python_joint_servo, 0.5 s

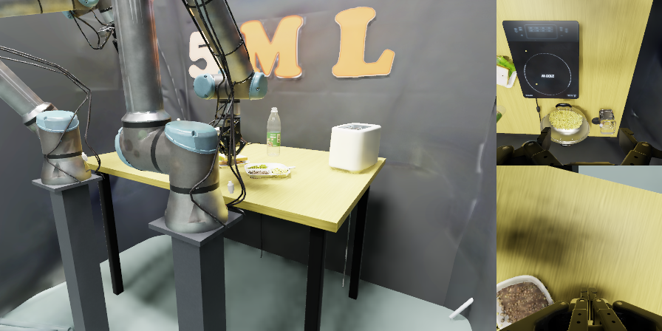R joints 93 -92 137 -135 -90 -10, 354 -150 52, 0 0 -100, -24 97 0, 4. L joints 73 -126 111 -104 -83 -16, 381 361 424, 49 -2 -87, -1 100 -3, 88. Camera -479 -763 311, 81 52 -25, 54 -84 0
right.servo_j([1.629, -1.608, 2.386, -2.348, -1.572, -0.176])
right.gripper.move(0.004)
left.servo_j([1.269, -2.192, 1.940, -1.815, -1.445, -0.283])
left.gripper.move(0.088)

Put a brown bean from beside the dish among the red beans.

right.servo_j([1.615, -1.627, 2.373, -2.318, -1.572, -0.194])
right.gripper.move(0.000)
